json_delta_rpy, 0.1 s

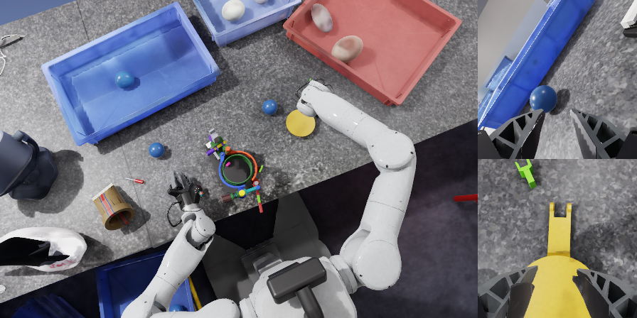R 530 -387 81, 17 -26 -95, -85 -52 -1, 42. L 504 194 70, 95 -1 -31, -26 -59 -77, 27. Camera 191 77 1257, 22 -10 -97, -41 -91 0

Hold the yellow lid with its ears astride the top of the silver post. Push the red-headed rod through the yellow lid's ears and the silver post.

{"right": {"position": {"x": -0.4, "y": 1.3, "z": -1.3}, "rotation": {"roll": 0.5, "pitch": 0.0, "yaw": -0.2}}, "left": {"position": {"x": 0.9, "y": 4.8, "z": -1.1}, "rotation": {"roll": -2.3, "pitch": 0.2, "yaw": 3.3}, "grip": 0.33}}
